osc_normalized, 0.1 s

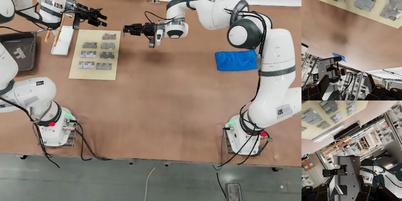R 500 168 214, -2 100 -1, -87 -1 49, 51. L 554 288 208, 2 -88 -47, 94 17 -29, 76. Camera -285 1 1067, 37 0 -93, 4 -100 2

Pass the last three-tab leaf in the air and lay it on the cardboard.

[0.000, 0.000, 0.000, 0.000, 0.000, 0.000, 0.29, -0.027, -0.037, 0.045, -0.102, 0.032, 0.009, -0.70]
